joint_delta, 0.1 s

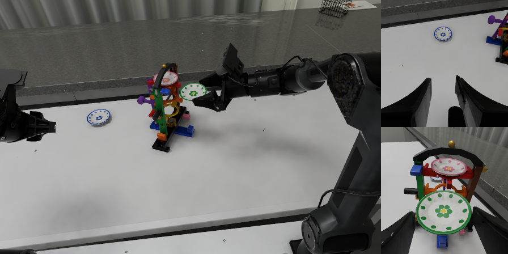R joints -1 100 -54 -91 -61 50, 371 -95 179, 37 85 -37, 93 -37 9, 69. L joints -9 48 -46 0 45 0, 240 263 226, 70 -5 -71, -13 -99 -6, 32. Camera -172 -31 582, 72 -4 -70, -9 -99 -4

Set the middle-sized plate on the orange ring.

R519545494547508500493 L500500500500500500501
